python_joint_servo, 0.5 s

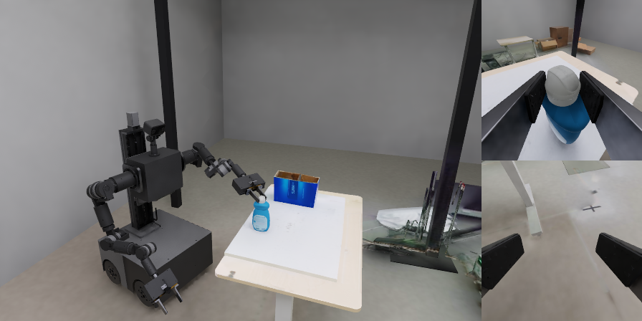R joints 111 -90 74 75 -9 -52 -158, 616 -404 -284, 72 -1 -70, -4 -100 -2, 86. L joints -165 -115 133 -34 -1 42 -37, 831 39 180, 88 -33 -34, -35 -94 0, 37. Torso joints 211. Base. Camera 1591 -1187 911, -55 76 -34, 81 59 0
right.servo_j([1.944, -1.569, 1.298, 1.314, -0.153, -0.910, -2.752])
right.gripper.move(0.086)
left.servo_j([-2.888, -2.001, 2.313, -0.588, -0.012, 0.731, -0.644])
left.gripper.move(0.037)
torso.move(0.211)
base.move(0.000, 0.000, 0.000)

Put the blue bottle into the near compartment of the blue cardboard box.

right.servo_j([1.937, -1.580, 1.308, 1.212, -0.180, -0.805, -2.735])
left.servo_j([-2.887, -1.950, 2.275, -0.716, -0.065, 0.827, -0.565])
left.gripper.move(0.000)
torso.move(0.245)
